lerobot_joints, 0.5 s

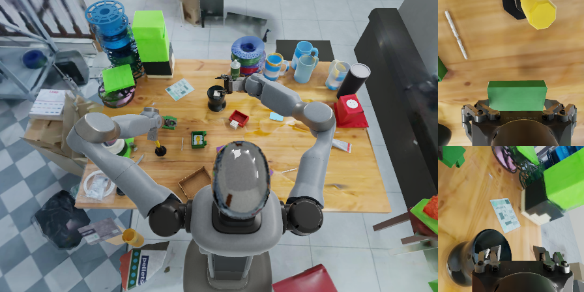R joints -144 -72 96 59 41 1 -20, 759 76 190, 54 62 -58, 70 6 71, 58. L joints 114 45 -46 -95 49 -10 11, 600 348 60, 55 -6 -83, 13 99 2, 94. Camera -190 39 1229, 48 2 -88, 2 -100 -1
{"right_j1.pos": -143.7, "right_j2.pos": -72.2, "right_j3.pos": 96.3, "right_j4.pos": 59.4, "right_j5.pos": 40.7, "right_j6.pos": 1.3, "right_j7.pos": -20.4, "right_grip.pos": 56, "left_j1.pos": 114.4, "left_j2.pos": 45.5, "left_j3.pos": -45.8, "left_j4.pos": -94.7, "left_j5.pos": 49.2, "left_j6.pos": -9.5, "left_j7.pos": 10.6, "left_grip.pos": 91}

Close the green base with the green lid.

{"right_j1.pos": -143.7, "right_j2.pos": -72.2, "right_j3.pos": 96.3, "right_j4.pos": 59.4, "right_j5.pos": 40.7, "right_j6.pos": 1.3, "right_j7.pos": -20.4, "right_grip.pos": 56, "left_j1.pos": 113.3, "left_j2.pos": 49.0, "left_j3.pos": -43.9, "left_j4.pos": -90.8, "left_j5.pos": 80.1, "left_j6.pos": -8.1, "left_j7.pos": -21.1, "left_grip.pos": 51}
